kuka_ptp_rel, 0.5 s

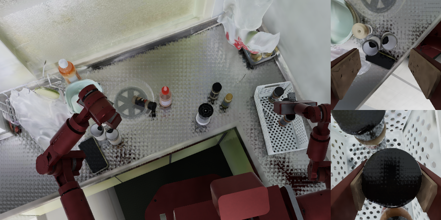R joints 124 -75 -80 -113 11 117 3, 405 -415 89, 42 -7 -90, -18 -98 0, 38. L joints 2 75 -37 -84 -77 123 -17, 452 307 256, 0 0 -100, -71 -70 0, 53. Camera 66 167 1497, 29 -6 -96, -22 -98 0

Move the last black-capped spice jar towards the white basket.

R: PTP_REL {A1 4.43, A2 -0.21, A3 -0.13, A4 -4.73, A5 -0.04, A6 9.12, A7 0.04}
R: GRIP(52.1)
L: PTP_REL {A1 -1.69, A2 4.50, A3 5.76, A4 -3.01, A5 5.14, A6 -3.68, A7 15.01}
L: GRIP(61.8)
